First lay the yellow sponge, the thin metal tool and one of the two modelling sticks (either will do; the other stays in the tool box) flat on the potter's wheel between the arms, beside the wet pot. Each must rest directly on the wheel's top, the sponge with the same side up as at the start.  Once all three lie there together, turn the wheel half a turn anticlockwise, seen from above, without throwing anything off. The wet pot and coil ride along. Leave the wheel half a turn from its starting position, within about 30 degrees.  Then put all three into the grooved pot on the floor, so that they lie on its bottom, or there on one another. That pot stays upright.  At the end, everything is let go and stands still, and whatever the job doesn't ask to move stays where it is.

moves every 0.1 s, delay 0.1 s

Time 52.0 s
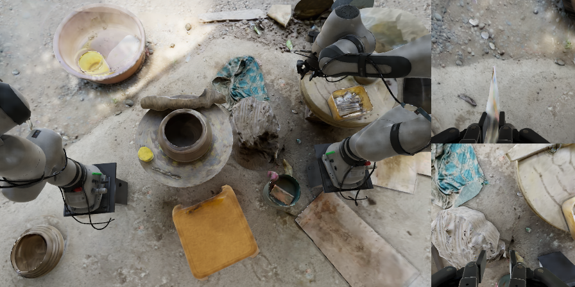C572 R599733402500600500598500478035e659615312 L279747358500600500574500567019e364616305

L454518450500489501490
L460519446500489501490
L463520445500489500490
L466522442500489500490
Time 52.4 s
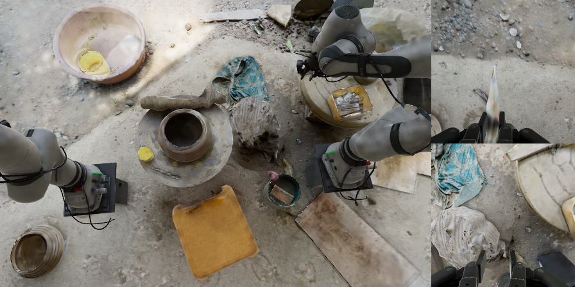C572 R599733402500600500598500478035e659615312 L262755337500600501561499579019e348614308

L469522441499489500490
L474523440499489501490
L477523438499489501490
L481524437500489501490
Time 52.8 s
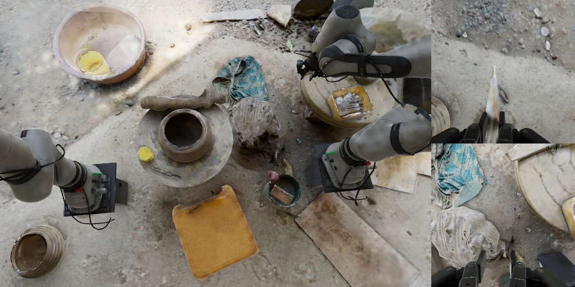C572 R599733402500600500598500478035e659615312 L252763315500600501548499587019e333614304

L484525436500489500490
L488525435499489500490
L492525435499489500490
L496525436499489500490
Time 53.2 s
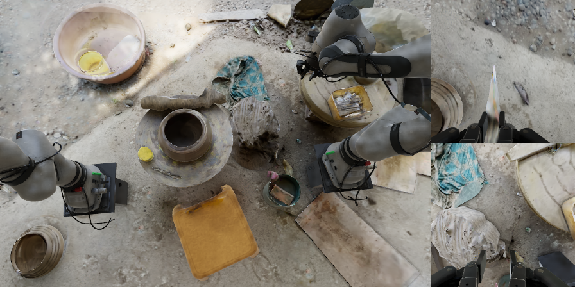C572 R599733402500600500598500478035e659615312 L246775285500600501530499595019e316618292

L499526435500489500490
L504528436500489501490e473518477
L507528436499489501490e474520476
L513528440499489500490
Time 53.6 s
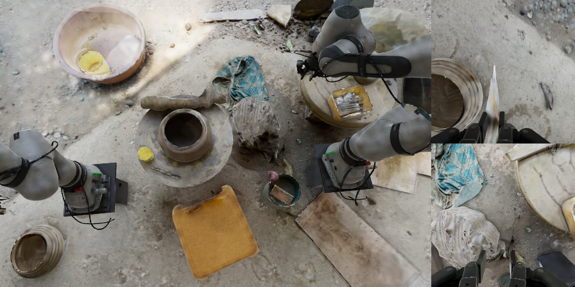C572 R599733402500600500598500478035e659615312 L247785261500600501515499599019e306624281

L515528440500489500490
L520529436500489500490
L522530439500490501490
L518526449499491500490
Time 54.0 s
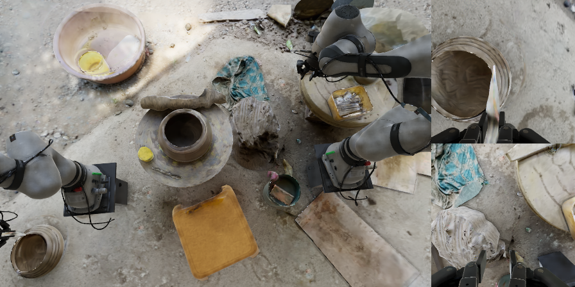C572 R599733402500600500598500478035e659615312 L256799233500600501495499600019e300634265

L515523454500491500490
L510515467500494500490
L507510476500496501490
L502503490
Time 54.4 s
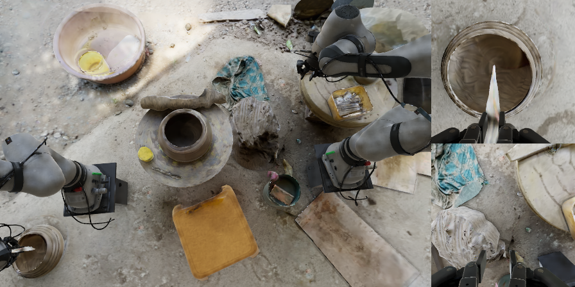C572 R599733402500600500598500478035e659615312 L263808216500600500484500599019e299642254

L498500497
L497499500
L499499499
L500499498
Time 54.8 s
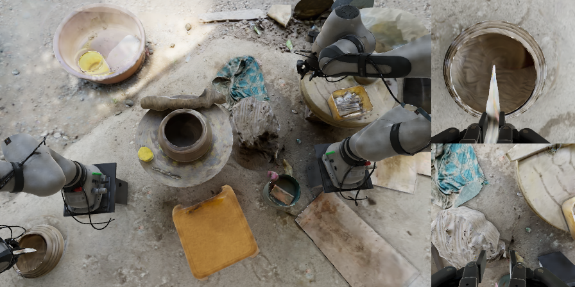C572 R599733402500600500598500478035e659615312 L263809215499600500483499598019e299643252

hold
hold
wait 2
L490506501
L481513501
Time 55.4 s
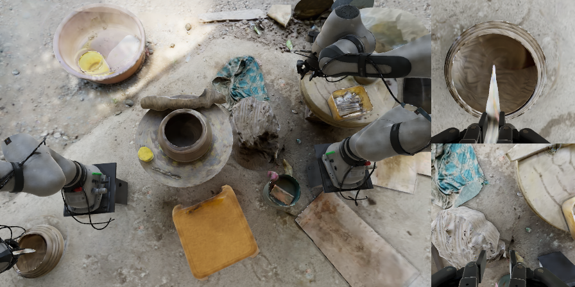C572 R599733402500600500598500478035e659615312 L263809215499600500483500599019e298644252

L473527502
L474536501
L485543499
L494546498
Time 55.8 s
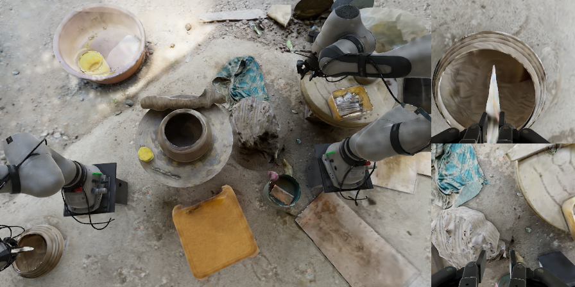C572 R599733402500600500598500478035e659615312 L254820216499600500483500599019e291654251

L501547498
L499547498
L497546499
L497546499
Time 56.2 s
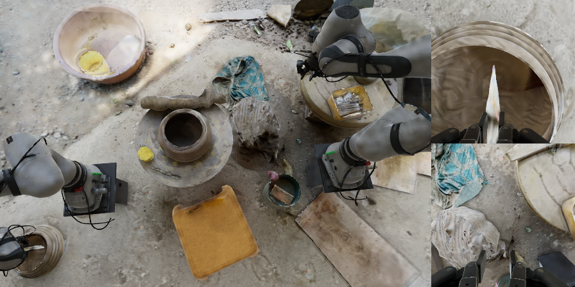C572 R599733402500600500598500478035e659615312 L254839215500600500483500599019e285671246

L498538499
L498530499
L498521500
L498519500
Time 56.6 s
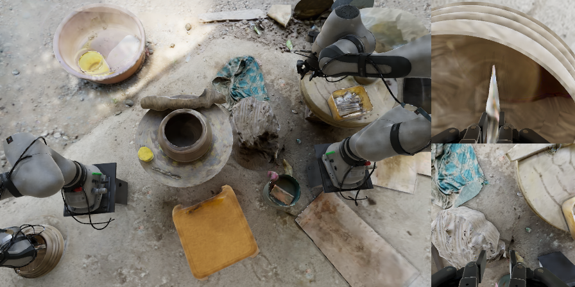C572 R599733402500600500598500478035e659615312 L253853215500600500483500599019e283685244

L499515500
L499511500
L499505500500500500514
L499502500500500500514
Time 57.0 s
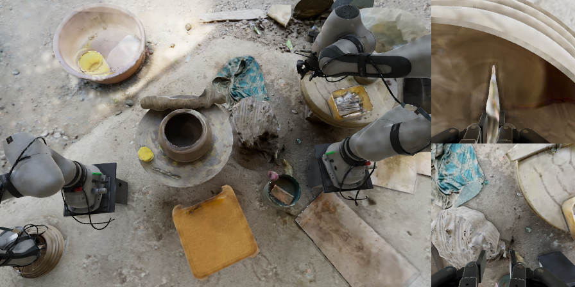C572 R599733402500600500598500478035e659615312 L253858215500600500483500599019e283690244

L499501501500500500514
L500501501500500500506
hold
hold
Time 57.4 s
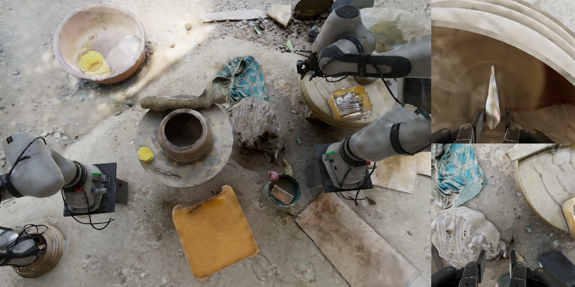C572 R599733402500600500598500478035e659615312 L253858215500600500483500599033e283690244

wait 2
L500491500
L500482500
L501461500
L501447501
L502434502
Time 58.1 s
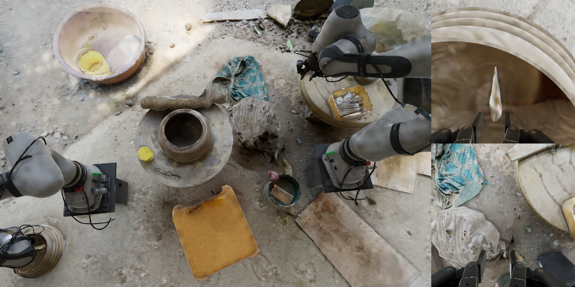C572 R599733402500600500598500478035e659615312 L252849215499600499483501599033e284681245

L503429503
L503428508
L502429513
L496439531501508499500
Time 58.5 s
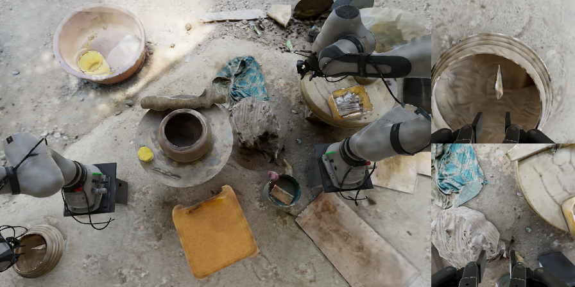C572 R599733402500600500598500478035e659615312 L252820216499600499483500599033e290655251

L493448545501516499500
L489460558500519500500
L489466561500519500500
L490469563500519500500
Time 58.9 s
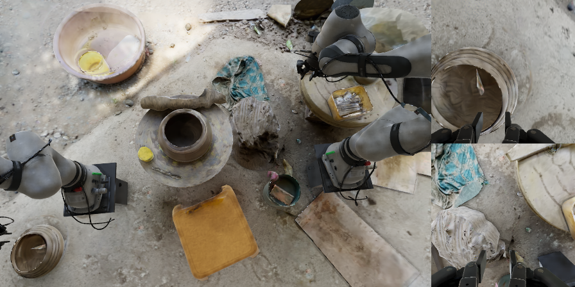C572 R599733402500600500598500478035e659615312 L248800234499600500506500600033e296637266

L490468562500519499500
L494467561500519499500
L496468562500518499500
L501470563500519500500
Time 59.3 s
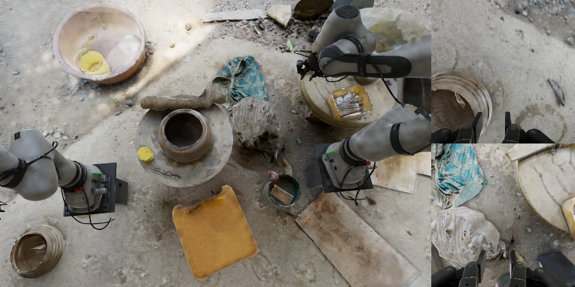C572 R599733402500600500598500478035e659615312 L243788257500600500531500595033e302627279

L504471564500519500500
L508471564501519500500
L510472564501519499500
L514474564500519499500
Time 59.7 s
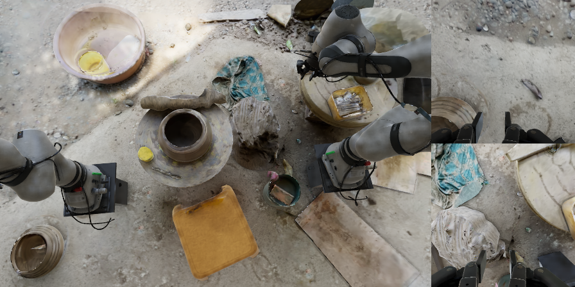C572 R599733402500600500598500478035e659615312 L243775287499600500560500580033e315619292

L516474564500519499500
L521474562500519500500
L524474560501519500500
L529476560501519499500
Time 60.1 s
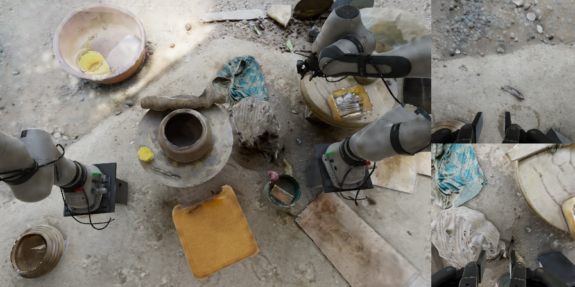C572 R599733402500600500598500478035e659615312 L249764314499600500580501560033e330615302

L532477559501519499500
L535477557500518499500e541499499
L539478554500518500500e539500493
L543479552500519499500
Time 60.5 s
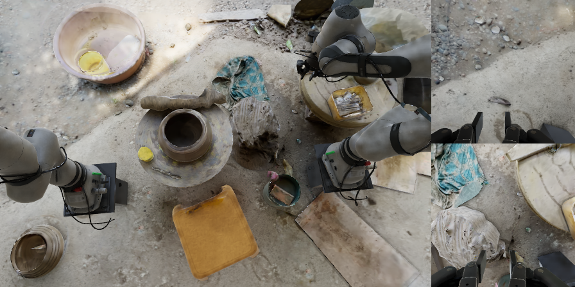C572 R599733402500600500598500478035e659615312 L262755339500600500594500535033e347614306

L544481549500519499500
L549482547500519499500
L552483545501519500500
L556485540501519500500
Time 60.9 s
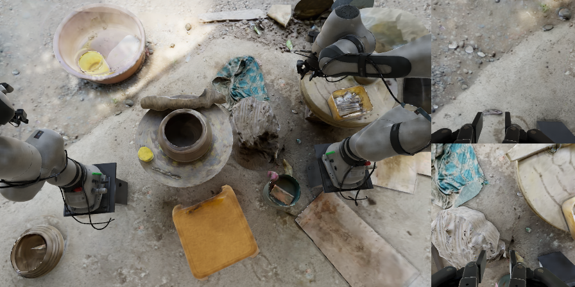C572 R599733402500600500598500478035e659615312 L280747361500600500600500506033e360615301

L558486537500519499500
L561489532500519499500
L563490530500519499500
L566493523500519500500
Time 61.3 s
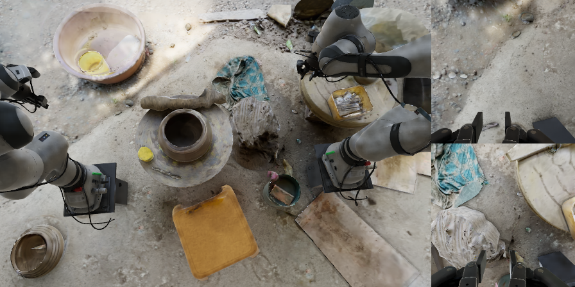C572 R599733402500600500598500478035e659615312 L304741377500600500597500477033e369617294

L568495519500519499500
L569497513500519499500e502504476
L569499508500519499500e498503477
L570499502500519500500
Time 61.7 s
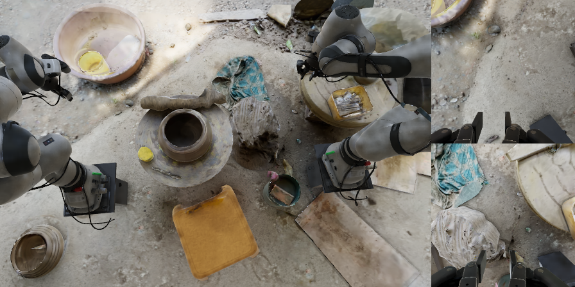C572 R599733402500600500598500478035e659615312 L333739385500600500587500450033e372619285

L570499497500519500500
L569499490500519500500
L569500485500519499500
L566501478500519499500
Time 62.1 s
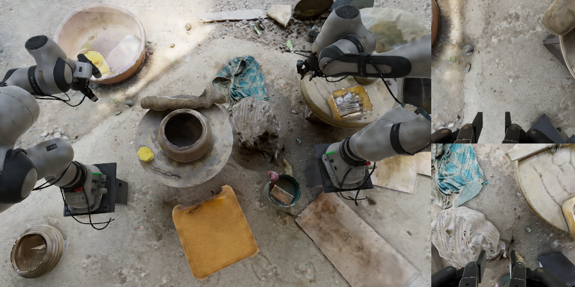C572 R599733402500600500598500478035e659615312 L362739383500600500569501427033e371621275

L565500474500519499500
L562500468500519500500e486506475
L560501464499519500500e483505478
L556501457499519500500
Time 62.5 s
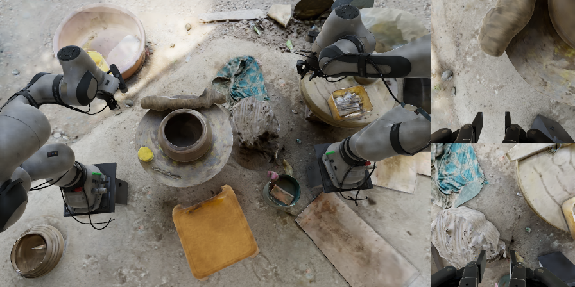C572 R599733402500600500598500478035e659615312 L386739374500600501548501412033e368624266

L552500454500519499500
L548500449500519499500
L545501446500519500500
L540503444500519500500
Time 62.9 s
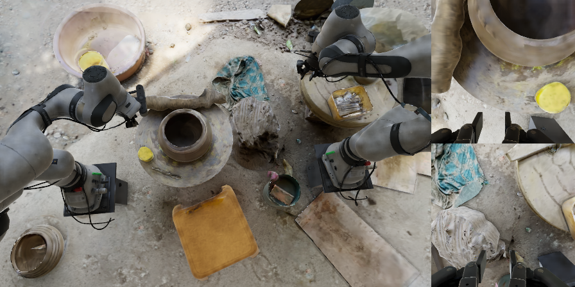C572 R599733402500600500598500478035e659615312 L412739353500600500517500401033e358627255

L539502443500519500500
L534504440499519500500
L532504438499519500500
L529504437499519499500
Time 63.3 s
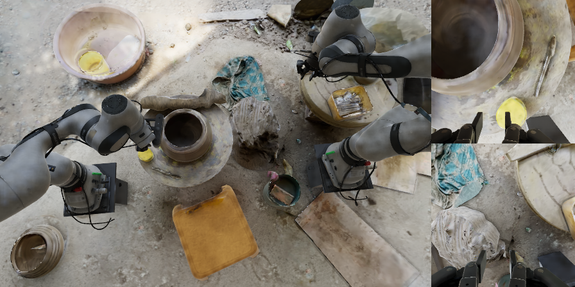C572 R599733402500600500598500478035e659615312 L428739328500600500488500401033e349629249

L528505436500518500500
L522515448500515500500
L518525460500512500500e507490513
L509531483499506500500e515487518
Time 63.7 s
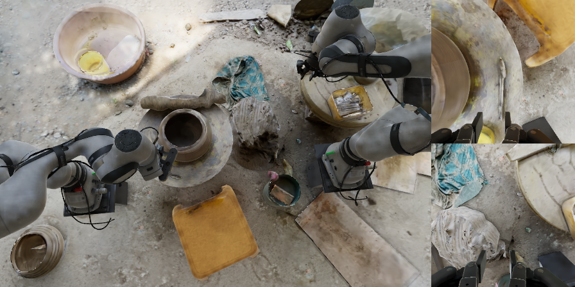C572 R599733402500600500598500478035e659615312 L439743304500600501464501407033e343630248

L503528496
L499515504
L500506500
hold
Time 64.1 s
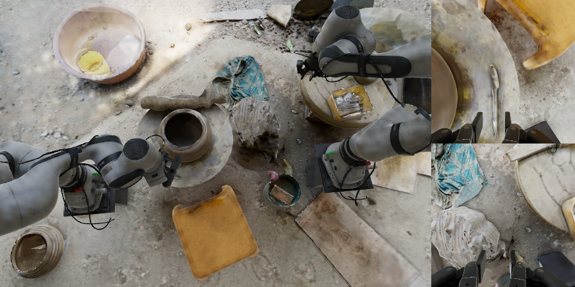C572 R599733402500600500598500478035e659615312 L440752302500600500461500408033e349626254

hold
L498501500
L498501501
hold
hold
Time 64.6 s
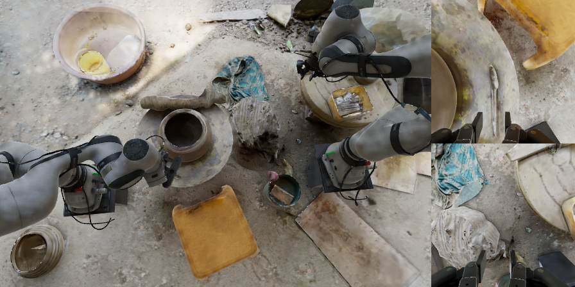C572 R599733402500600500598500478035e659615312 L440752302500600500461500408033e349626253

hold
hold
L499511501500499500500
L498521503500498500500
L498531504500497499500
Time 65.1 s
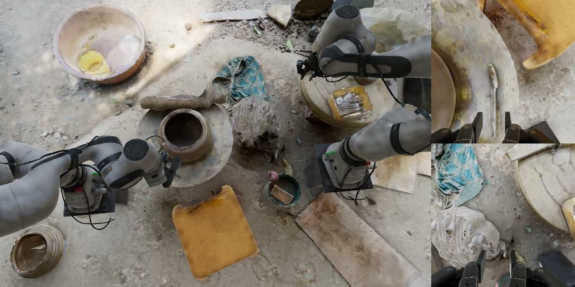C572 R599733402500600500598500478035e659615312 L440754302500600500462500408033e350626254

L500533504500497499500
L501529502
L502524501
L503515499
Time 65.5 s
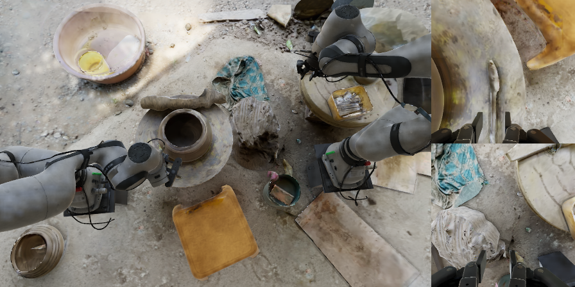C572 R599733402500600500598500478035e659615312 L439766303500600500465500407033e359624259

L502510499
L502507499
L502508499
L503505499499500499467
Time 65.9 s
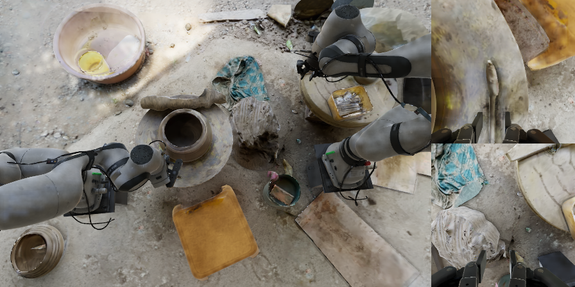C572 R599733402500600500598500478035e659615312 L439771303500600500465500407033e364625261

L503501499499500499467
L500501500500500500471
L498502502501500500481
L498502502501500500487
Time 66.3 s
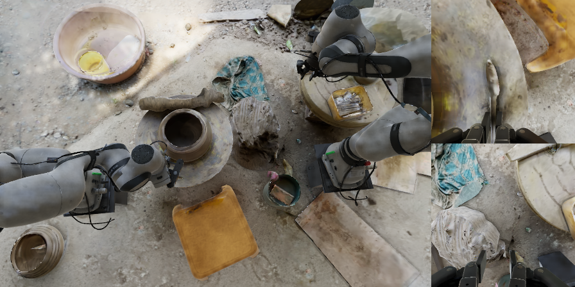C572 R599733402500600500598500478035e659615312 L440771303501600499465499406013e365624262

L498502502501500500487
L498502502501500500487
L498502502
L498502502
L498502502
L497502502
L497502502
L497502502
L497502502
L497502502
L497502502
L497502502
L497490502
L497478502
L500454499
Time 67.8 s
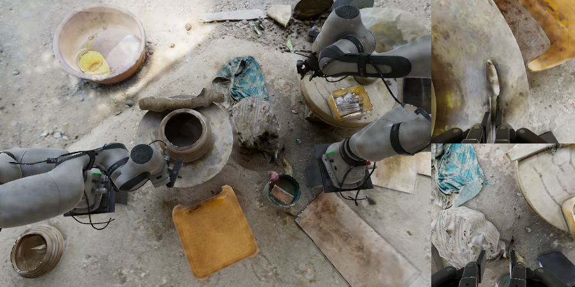C572 R599733402500600500598500478035e659615312 L439769304501600500464500407013e362625261

L501441498
L493436513500496501490
L485440527499493501490
L477463549499487501490
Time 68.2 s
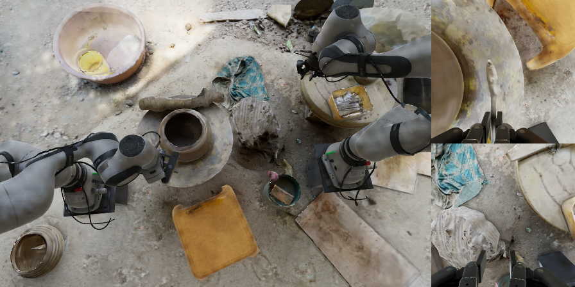C572 R599733402500600500598500478035e659615312 L438747307501600501468501405013e346627253

L473482558499482500490
L469498564500480501490
L469497563500481500490
L467497560500482500490
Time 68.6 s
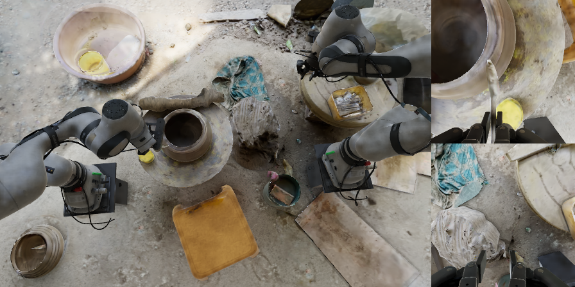C572 R599733402500600500598500478035e659615312 L426740331501600500494500400013e348628252

L463499558499482500490e519489520
L459499555499481500490
L457498553500481500490
L452499549500482501490
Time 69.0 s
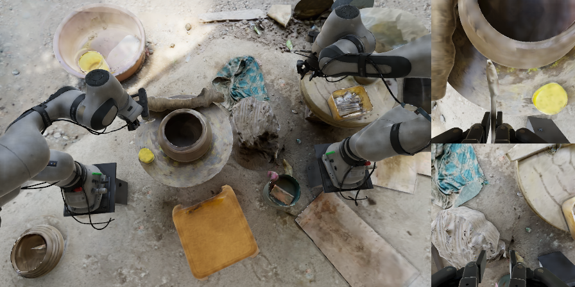C572 R599733402500600500598500478035e659615312 L409739355501600500523500403013e357625258

L449500546500482501490
L444500542500481500490
L442500538500481500490
L439500530500481500490
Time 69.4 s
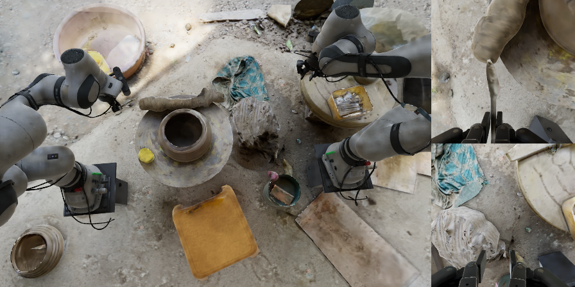C572 R599733402500600500598500478035e659615312 L386739373500600500549500413013e364622267

L437500527500481500490
L433500521500481500490
L432500517499482500490e497491526
L432501509499482500490e494492523
